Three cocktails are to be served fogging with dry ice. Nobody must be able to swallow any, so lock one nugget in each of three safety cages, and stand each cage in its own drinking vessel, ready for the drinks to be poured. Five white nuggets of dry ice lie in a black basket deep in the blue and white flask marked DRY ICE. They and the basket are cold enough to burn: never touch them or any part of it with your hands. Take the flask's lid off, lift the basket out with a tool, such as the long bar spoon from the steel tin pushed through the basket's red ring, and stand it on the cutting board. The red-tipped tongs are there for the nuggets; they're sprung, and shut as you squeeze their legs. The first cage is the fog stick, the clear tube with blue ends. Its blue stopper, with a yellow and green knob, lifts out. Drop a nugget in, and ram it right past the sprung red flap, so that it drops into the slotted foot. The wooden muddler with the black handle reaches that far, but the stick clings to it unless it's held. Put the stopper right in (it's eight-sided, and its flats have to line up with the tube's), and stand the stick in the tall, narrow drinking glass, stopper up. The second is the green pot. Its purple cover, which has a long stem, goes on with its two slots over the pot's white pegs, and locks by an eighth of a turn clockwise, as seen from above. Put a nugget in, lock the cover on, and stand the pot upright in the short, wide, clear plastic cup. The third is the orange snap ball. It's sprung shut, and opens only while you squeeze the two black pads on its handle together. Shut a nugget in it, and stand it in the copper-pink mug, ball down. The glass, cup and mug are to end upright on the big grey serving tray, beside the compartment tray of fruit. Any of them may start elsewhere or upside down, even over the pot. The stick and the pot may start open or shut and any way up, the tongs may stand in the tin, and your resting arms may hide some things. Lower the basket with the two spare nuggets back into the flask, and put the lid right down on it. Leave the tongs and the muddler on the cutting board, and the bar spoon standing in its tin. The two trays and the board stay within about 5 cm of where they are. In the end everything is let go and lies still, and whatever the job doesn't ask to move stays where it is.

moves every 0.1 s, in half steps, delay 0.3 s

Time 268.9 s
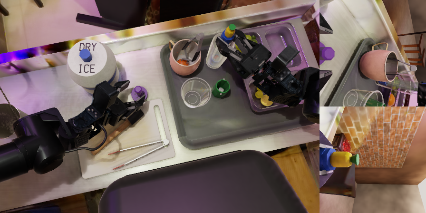C577 R541661335430500572572500570031e618601274 L481689305559550563573500432057e391614227

L506504499
L503500496500500498460
L503500496500500498460
L501502496500502500461
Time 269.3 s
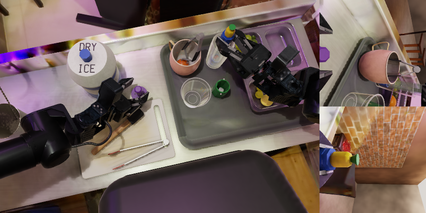C577 R541661335430500572572500570031e618601274 L483691307559550563573500432057e393616229

L500502498500502500480
L500502498500500500486
L500502498500500500486
L500502498500500500486
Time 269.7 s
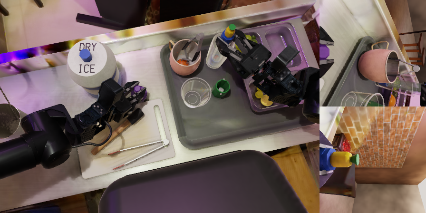C577 R541661335430500572572500570031e618601274 L484691307559550563573500431022e393616229

L500490498
L500480498
L507444497
L513414496502502498490
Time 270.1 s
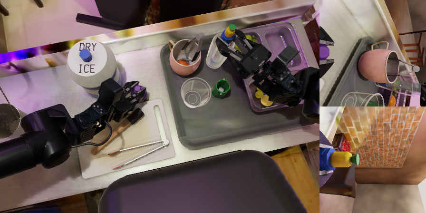C577 R541661335430500572572500570031e618601274 L484691307559550563573500432022e393615229

L536400494506508499490
L549404489508512499490
L562404483511516498490
L563406481511514498490
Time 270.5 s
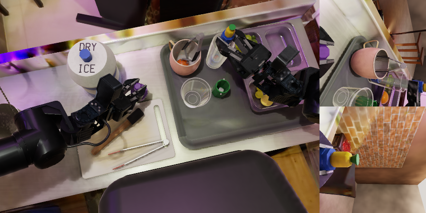C577 R541661335430500572572500570031e618601274 L486677306560550563572501431022e390610229

L564406481510514500490
L567406480510516500490
L566406482511516498490
L566408482511516498490
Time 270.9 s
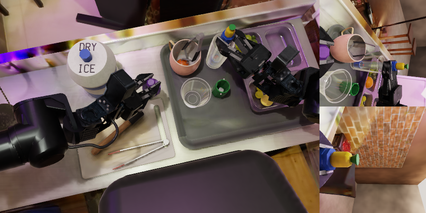C577 R541661335430500572572500570031e618601274 L498660302566547559565505424022e390605233

L552426485508512499490
L539442487506508499490
L520470491504504499490
L509488496
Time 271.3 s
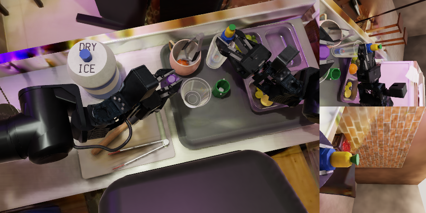C577 R541661335430500572572500570031e618601274 L510643299571543555558509419022e392602239

hold
hold
hold
hold
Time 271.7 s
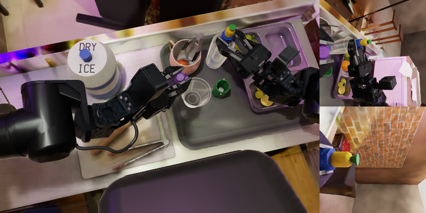C577 R541661335430500572572500570031e618601274 L512640298572542555556511418022e393600241

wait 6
R500500500500500500527
R500500500500500500527
R500500500500500500522
R500500500500500500507
hold
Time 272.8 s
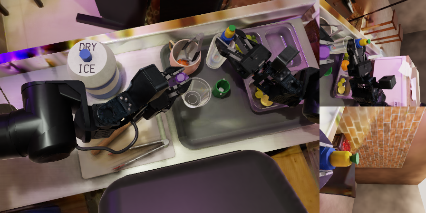C577 R541661335430500572572500570051e618601274 L512640298572542555556510418022e393600241

hold
hold
hold
R507494493
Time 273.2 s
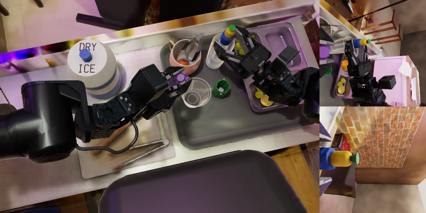C577 R541661335430500572572500570057e619601273 L512640298572542555556510418022e393600241

R513490486
R518490491
R518490493
R516488491
R514490490
R514490492
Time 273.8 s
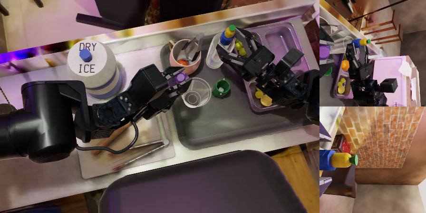C577 R543659332430500572572501570057e621600272 L512640298572542555556510418022e393600241

R513490494
R513492494
R511492496
R509494496
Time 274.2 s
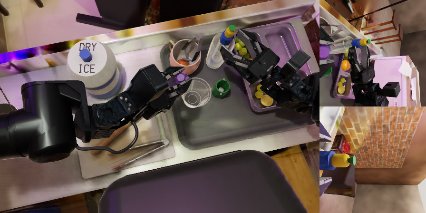C577 R545658330430500572572501570057e623598270 L512640298572542555556510418022e393600241

R509494496
R511480496500500498513
R511464494500500498513
R510468500502502500509
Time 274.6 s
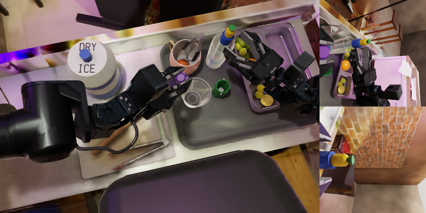C577 R546656328430500572572501570057e625597267 L512640298572542555556510418022e393600241

R506484503
R504498503
R504500503
R504498503
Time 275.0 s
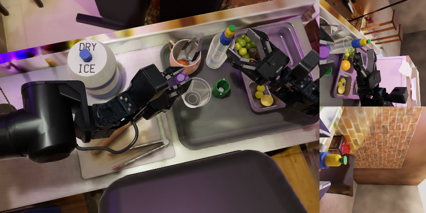C577 R547652327430500571571500570069e628594264 L512640298572542555556510418022e393600241

R504500503
R504500503
R504500503
R504500503
R504500503
hold
R501518494494504497500e500502500
R499568473477514490500e498508500
R498624435459522478500e496516501
R501654394451524469500e494520501
R508648371452520465500e494522501
R509616374459514468500e494520499
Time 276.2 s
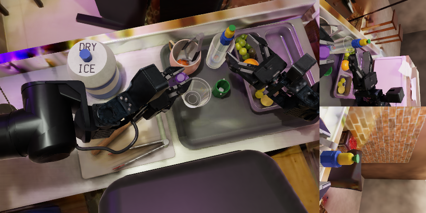C577 R548665323439516577579503562069e628595264 L512640298572542555556510418022e393600241

R507568410473508479500e496514499
R500526457489502494500e498506500
R498506487
hold
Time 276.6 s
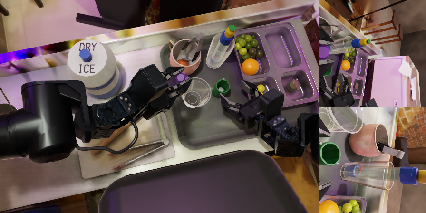C577 R551689301456549575586499551069e627598264 L512640298572542555556510418022e393600241

hold
hold
R492506509500498500491
R489514516500498500491
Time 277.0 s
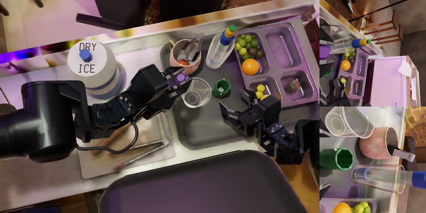C577 R551690299456550574586500551069e626599265 L512640298572542555556510418022e393600241

R488518520500498500493
R487520518
R487518518
R490514512
R492514513
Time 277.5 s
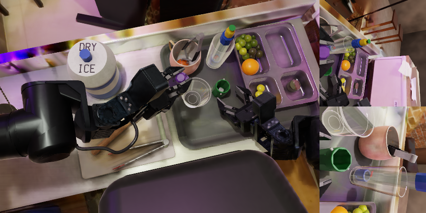C577 R549693303455550574585500552061e624601267 L512640298572542555556510418022e393600241

R489518516
R487520518500498500500
R490516512
R492516513
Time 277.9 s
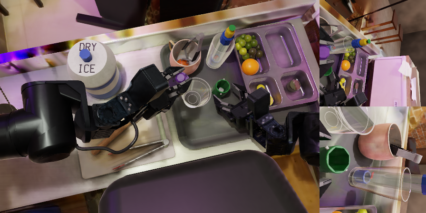C577 R547696306455550574585500552061e621604270 L512640298572542555556510418022e393600241

R489518516
R492514513
R497506506
hold
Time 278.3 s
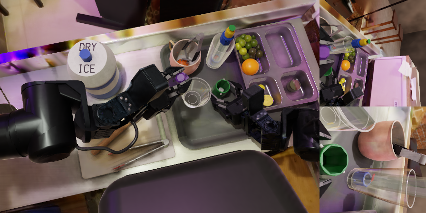C577 R545699309454550573585500553061e618606272 L512640298572542555556510418022e393600241

R500502500500500500463
R500500500500500500463
R500500500500500500474
R500500500500500500484
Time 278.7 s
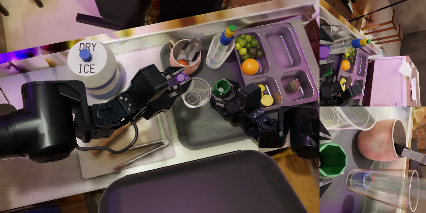C577 R544700310454550573585500553050e617607273 L512640298572542555556510418022e393600241

R500500500500500500483
R500500500500500500483
R500492500
R500482500
R503454507
R506430511500498500490
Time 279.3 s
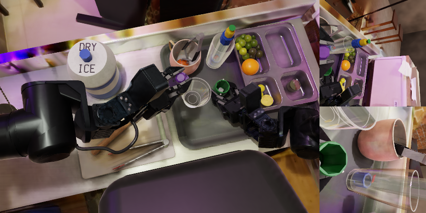C577 R544700310454550573585500553042e618605272 L512640298572542555556510418022e393600241

R515416531502486500490
R523418549502478500490
R528434556504486501490
R521448549506490501490
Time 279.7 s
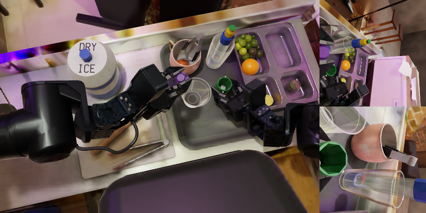C577 R544690310449551569581501559042e623598269 L512640298572542555556510418022e393600241

R512474525
R508488514
R504498503
hold
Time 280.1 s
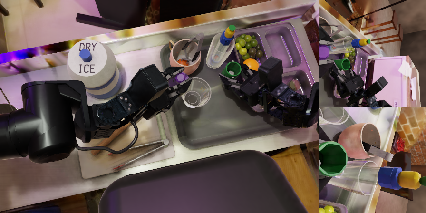C577 R548680318442550565575500567042e630589262 L512640298572542555556510418022e393600241

hold
hold
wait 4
L509470504512510500490e499484506
L524418504536528503490e498456512
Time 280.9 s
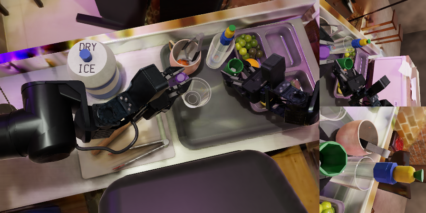C577 R549680318443550565575500566042e630589261 L512640298572542555556510418022e393599242

L526404503544532506490e495446513
L512446500524516504490e499468508
L502484500506504501490
hold
hold
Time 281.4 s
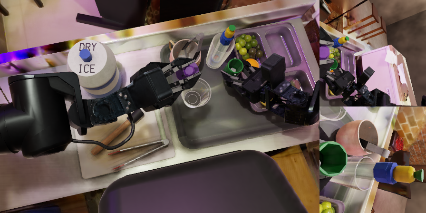C577 R549680318443550565575500566042e630589261 L516626298580532550542530414022e393594243

hold
R496496489500498500490e506500491
R489486459502490498490e518498469
R480468431509482496490e529498440
R473458424513482496490e534502425
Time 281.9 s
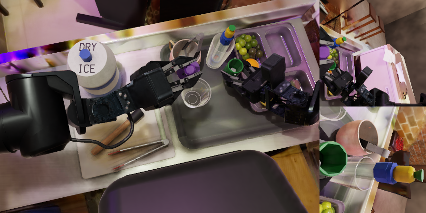C577 R548680317442550564575500567042e632589259 L516626298581532550541530414022e393593243

R471454438514486499490e528508428
R479464461512492500490e518508448
R492482486e506504477
R500496498
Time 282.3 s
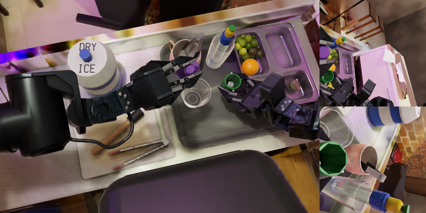C577 R543673303436547560565491576042e636589250 L516626298581532550541530414022e393593243

hold
hold
hold
hold
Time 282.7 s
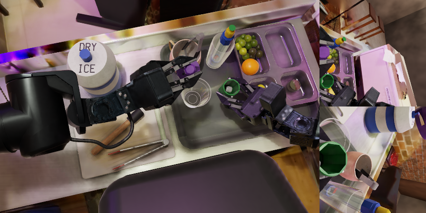C577 R542671301435546561564490576042e637589246 L516626298581532550541530414022e393593243

R486492510502494498490e495496517
R446472529511480494490e481488559
R394444545524464490490e458480606
R354426540530456491490e438478627
R350428517528458493490e432480615
R388448500519470497490e447488578
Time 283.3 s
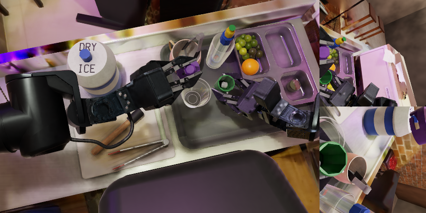C577 R533666306430544556554481582042e633587254 L516626298581532550541530414022e393593243

R448478494508486501490e473496534
R487498495
hold
hold
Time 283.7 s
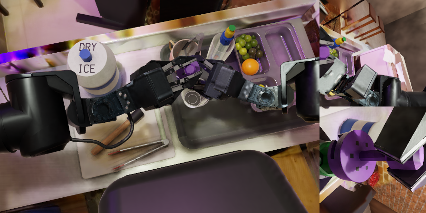C577 R511656308420539546535468588042e625584270 L516626298581532550541530414022e393593243

hold
L500508502e502504500
L499522508e502512500
L498528510e504514501
L501520504e504510501
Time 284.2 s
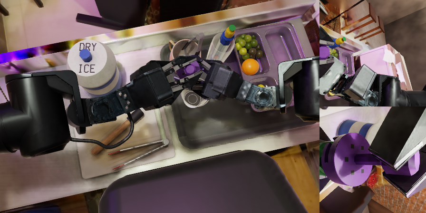C577 R511656308420539546535468588042e624584271 L516626298581532550541530414022e393593243

L502508500
hold
hold
hold
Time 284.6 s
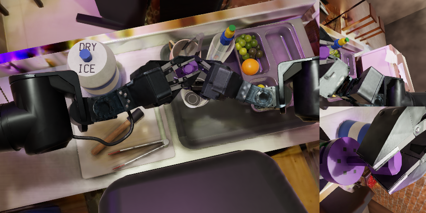C577 R511656308420539546535468588042e624584271 L516629299581532550541530414022e393595243

hold
L502502498498500498490
L502504498
L500506498
L500506498
L500506498
L500506500
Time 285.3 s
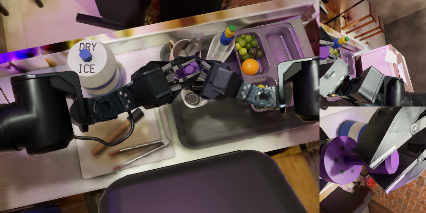C577 R511656308420539546535468588042e624584271 L516630299581532550542529414022e393595243

L500504502
L502506502
L502508500
L500508500
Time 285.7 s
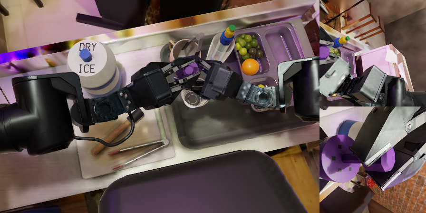C577 R511656308420539546535468588042e624584271 L516631299581532550542529414022e393596243

L500508502
L500508502
L502508502
L502508502
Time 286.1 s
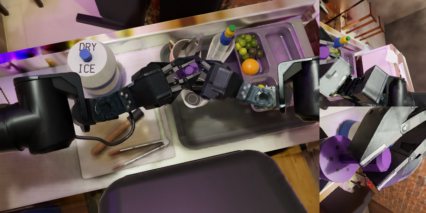C577 R511656308420539546535468588042e624584271 L516632300581532550542529414022e394596243

L500508500
L500508500
L502508500
L502508502
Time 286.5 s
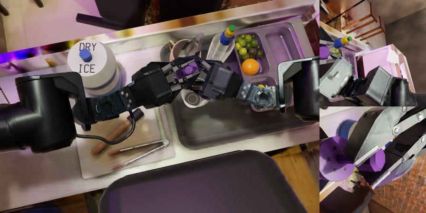C577 R511656308420539546535468588042e624584271 L516633300581532550542529414022e394597243

L500508502
L500508500
L502508500
L502508500
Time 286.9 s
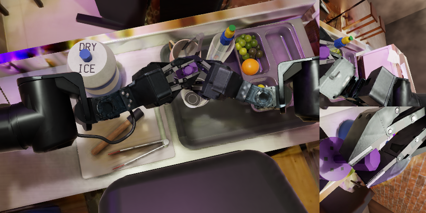C577 R511656308420539546535468588042e624584271 L516634301581532550542529414022e394598244

L500506500
L500504500
L500504500
L500504500
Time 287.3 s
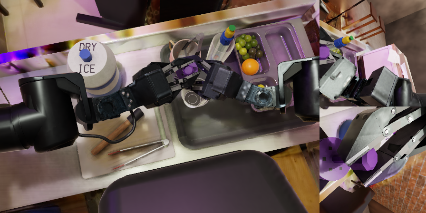C577 R512656308420539546535468588042e624584271 L517635301581531550542529414022e394598244

L500504500
L500504500
L500504500
L500504500
L500504500497510504490
L500504498499518508490
R498494502 L500502500500526510490
R498494502 L500502498500532512490
R498494502 L500502500502534513490
R498494502 L500502498502534513490
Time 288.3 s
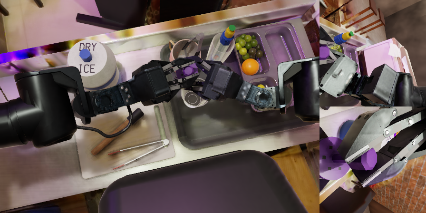C577 R512657308420539546535468588042e624584271 L517636300585535539529530409022e394596245

R498494502 L500502500502534513490
R498496502 L500502500501534514490
R500496502 L502504500501534514490
L502504500501534514490
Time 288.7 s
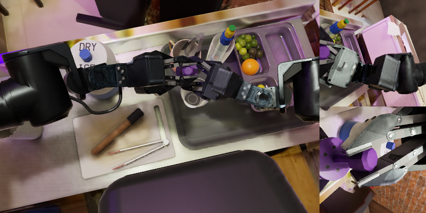C577 R512657308420539546535468588042e624584271 L517636299589543517502532405022e396592248

L500504500500534512490
L500504498500534512490
L500504500500528512490
L502506500500522510490
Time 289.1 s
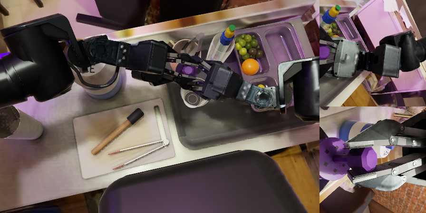C577 R512656308420539546535468588042e624584271 L517636299586551494475532409022e401589253

L500504500501512506490
L500502500
L498496498
L499494496
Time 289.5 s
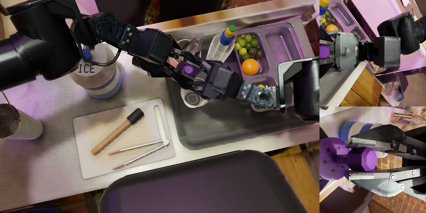C577 R512656308420539546535468588042e624584271 L517636299581556481459530414023e405588258

L499494496
R500504500 L501496496
R502506500 L501498496
R502506500
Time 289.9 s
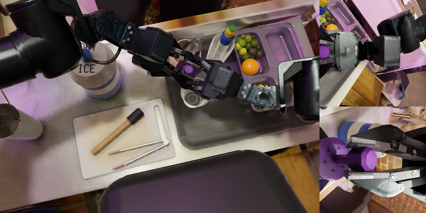C577 R511655308420538546535468588042e624584271 L516635298580557481459530414022e405587258

R502506500
R502506500
R504506501
R504504501
R504504501
R504504501
R504504501
R504504501
R504504501498502498537
R504504501498502498537
R502502502500500500530 L499500504
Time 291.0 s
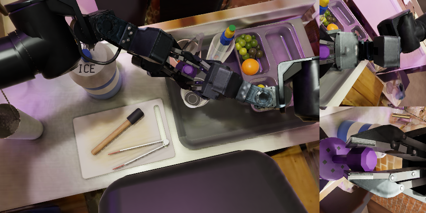C577 R511655308420538546535468588042e624584271 L516635298580557481459530414022e405587258

R502502502500500500511 L497502506
R502504502 L497502506
R502504500 L499502506
R504504501 L499502506
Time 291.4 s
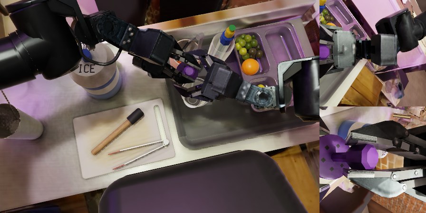C577 R511656308420538546535467588077e624584271 L517635297580557480458530414022e405587258

R504504501 L497502506
R517490487 L497502506
R531476475 L497502506
R547456468 L497502506
R556442464 L497502506
R558426484 L497502506
